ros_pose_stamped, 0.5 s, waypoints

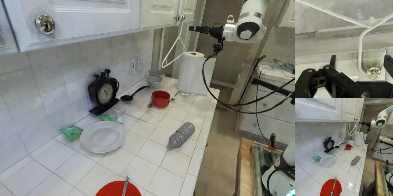R 560 -382 463, 100 3 -2, -3 99 11, 75. Camera 308 579 553, 40 -77 -50, -87 -49 6
pose: {position: {x: 0.5602, y: -0.3821, z: 0.4628}, orientation: {x: 0.028, y: 0.714, z: 0.049, w: 0.698}}
gripper: {position: 0.0749}

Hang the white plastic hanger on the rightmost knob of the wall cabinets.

pose: {position: {x: 0.5274, y: -0.3725, z: 0.4767}, orientation: {x: 0.023, y: 0.711, z: 0.057, w: 0.700}}
gripper: {position: 0.0834}
